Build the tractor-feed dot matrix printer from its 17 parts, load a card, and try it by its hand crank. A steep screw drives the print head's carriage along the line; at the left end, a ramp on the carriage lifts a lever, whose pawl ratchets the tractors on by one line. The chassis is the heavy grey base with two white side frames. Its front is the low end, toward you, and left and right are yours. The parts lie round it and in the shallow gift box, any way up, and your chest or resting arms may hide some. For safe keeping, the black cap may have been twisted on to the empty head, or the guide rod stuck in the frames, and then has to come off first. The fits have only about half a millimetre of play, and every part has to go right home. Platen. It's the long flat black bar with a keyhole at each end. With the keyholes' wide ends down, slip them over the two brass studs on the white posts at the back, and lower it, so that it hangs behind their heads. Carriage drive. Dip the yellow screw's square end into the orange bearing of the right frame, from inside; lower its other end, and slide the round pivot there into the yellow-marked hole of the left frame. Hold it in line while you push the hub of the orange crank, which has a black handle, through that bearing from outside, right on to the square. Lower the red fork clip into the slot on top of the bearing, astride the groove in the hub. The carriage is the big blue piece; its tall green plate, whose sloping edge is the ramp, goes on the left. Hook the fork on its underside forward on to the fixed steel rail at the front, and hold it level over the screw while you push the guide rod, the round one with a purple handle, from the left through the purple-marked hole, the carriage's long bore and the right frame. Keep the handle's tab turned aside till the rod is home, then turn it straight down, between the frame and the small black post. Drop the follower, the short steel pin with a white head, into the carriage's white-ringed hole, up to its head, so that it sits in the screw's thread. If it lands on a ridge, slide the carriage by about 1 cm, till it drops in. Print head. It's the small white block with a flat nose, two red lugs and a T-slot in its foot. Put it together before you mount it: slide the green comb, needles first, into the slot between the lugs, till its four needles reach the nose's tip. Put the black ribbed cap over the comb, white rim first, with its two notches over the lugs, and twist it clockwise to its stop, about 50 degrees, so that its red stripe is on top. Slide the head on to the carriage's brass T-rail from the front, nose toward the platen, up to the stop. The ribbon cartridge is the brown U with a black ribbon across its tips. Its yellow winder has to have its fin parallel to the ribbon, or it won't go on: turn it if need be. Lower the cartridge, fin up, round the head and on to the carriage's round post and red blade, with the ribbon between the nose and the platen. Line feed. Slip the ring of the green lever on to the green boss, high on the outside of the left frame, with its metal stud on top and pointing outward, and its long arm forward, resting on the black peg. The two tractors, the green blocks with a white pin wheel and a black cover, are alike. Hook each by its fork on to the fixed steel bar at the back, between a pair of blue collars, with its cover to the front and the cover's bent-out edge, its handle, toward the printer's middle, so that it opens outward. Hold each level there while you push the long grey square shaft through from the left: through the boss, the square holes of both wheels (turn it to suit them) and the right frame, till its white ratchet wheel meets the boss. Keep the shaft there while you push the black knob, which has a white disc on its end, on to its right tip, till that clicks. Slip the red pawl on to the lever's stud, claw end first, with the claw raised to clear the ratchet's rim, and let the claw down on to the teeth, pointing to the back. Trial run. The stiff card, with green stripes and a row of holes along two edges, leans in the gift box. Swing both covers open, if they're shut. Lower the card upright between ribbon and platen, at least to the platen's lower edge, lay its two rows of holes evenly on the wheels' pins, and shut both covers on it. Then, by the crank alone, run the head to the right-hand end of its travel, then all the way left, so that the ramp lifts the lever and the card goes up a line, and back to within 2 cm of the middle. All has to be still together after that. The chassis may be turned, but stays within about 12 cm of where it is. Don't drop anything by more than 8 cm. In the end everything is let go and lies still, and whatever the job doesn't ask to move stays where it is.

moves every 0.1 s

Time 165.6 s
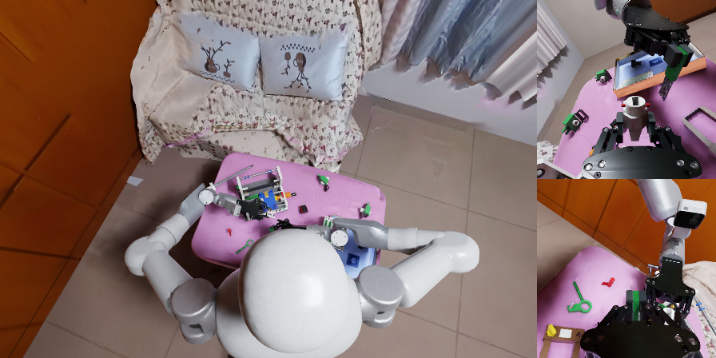C568 R494758302403519514503452588007e624705277 L494770322596515477472542413028e400721277

R495469499498505517494e502511491
R497472505498505517494e500512493
R499473510499505518494
R500485512500504513494
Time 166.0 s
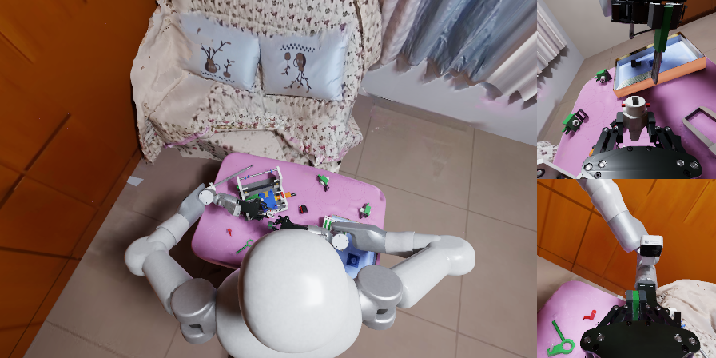C568 R493747305402495520521456587007e623709275 L494770322596515477472542413028e400721277

R500495512500503508494
R500498511500503506494
R500498508500502505494
R500499504500501503494
